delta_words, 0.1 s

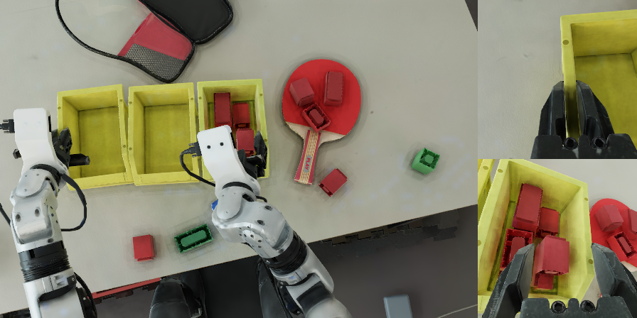R 7 738 234, 8 50 86, 93 -34 12, 53. L -314 766 257, -8 60 80, 100 0 10, 11. Camera 838, 0 96 26, 100 0 0

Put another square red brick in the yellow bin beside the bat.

R right 4 up 23 near 3 tipaway 4 ccw 11 tipleft 2 open 17 L right 0 tipaway 0 close 11
